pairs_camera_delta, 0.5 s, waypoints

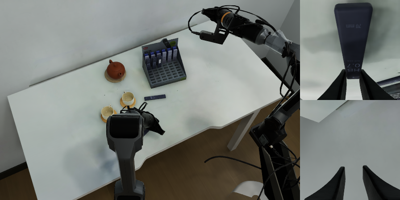R 268 -349 1160, -11 -46 88, -96 -18 -21, 26. L 16 95 1236, 34 14 93, -73 -58 36, 17. Camera 1123, 0 -54 -84

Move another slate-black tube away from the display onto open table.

R: position x=+0 y=+0 z=+0 rotation rx=+0.0 ry=+0.0 rz=-0.1 grip=-1 | L: position x=-1 y=+14 z=+11 rotation rx=-1.2 ry=+0.2 rz=+0.9 grip=-12
